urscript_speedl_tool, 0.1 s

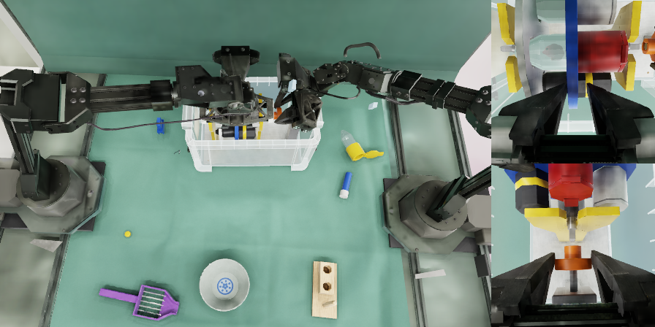R 89 778 473, -61 79 1, -2 -2 100, 38. L -8 742 434, 1 95 30, 100 -2 2, 19. Camera 924, 1 92 40, 100 -1 0

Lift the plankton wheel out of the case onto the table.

speedl(in_tool([-0.001, -0.007, 0.000, 0.00, 0.00, 0.00]), a=5) # right
rq_move(255) # right
speedl(in_tool([0.001, 0.004, -0.003, -0.02, 0.01, -0.01]), a=5) # left
rq_move(255) # left
